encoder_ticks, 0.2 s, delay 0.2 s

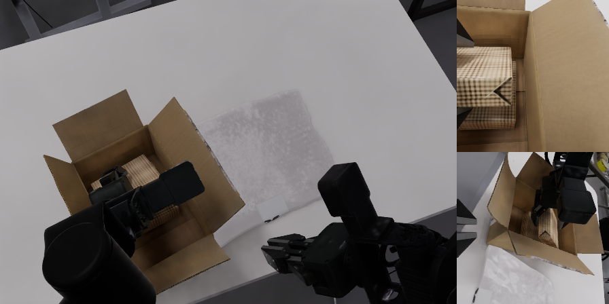R joints 18 -18 13 -130 -26 60 10, 324 -62 175, 47 58 -66, 51 -79 -33, 9. L joints -24 22 -52 -85 -35 46 -34, 504 114 82, 53 -12 -84, -84 -21 -50, 61. Camera 144 62 926, 41 -13 -90, -30 -95 0
2248,1839,2194,565,1757,2736,2166,9,1774,2294,1458,1079,1655,2575,1656,61

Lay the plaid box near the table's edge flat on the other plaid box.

2248,1838,2197,567,1749,2733,2161,8,1815,2301,1453,1035,1642,2599,1670,65
